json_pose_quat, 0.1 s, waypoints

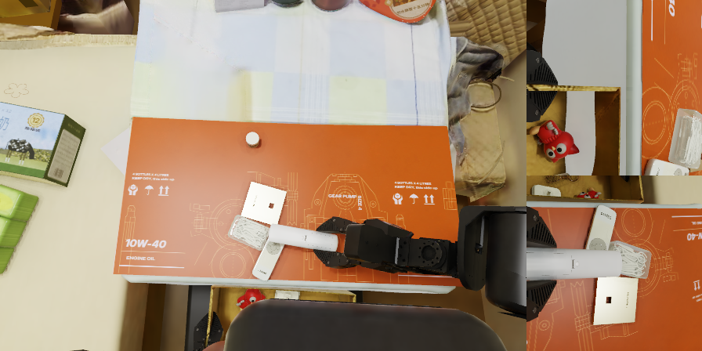R 193 -74 75, 8 54 -84, 99 -15 -1, 36. L 15 159 -62, 72 -3 -69, -3 -100 1, 4. Camera 155 46 776, 24 1 -97, 3 -100 0
{"right": {"position": [0.193, -0.074, 0.075], "rotation": [0.186, -0.728, -0.625, -0.212], "gripper": 0.036}, "left": {"position": [0.015, 0.159, -0.062], "rotation": [0.010, 0.920, -0.011, 0.391], "gripper": 0.004}}

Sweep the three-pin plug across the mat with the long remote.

{"right": {"position": [0.244, -0.054, 0.074], "rotation": [0.186, -0.730, -0.620, -0.217], "gripper": 0.000}, "left": {"position": [0.016, 0.180, -0.062], "rotation": [0.013, 0.922, -0.004, 0.388], "gripper": 0.000}}
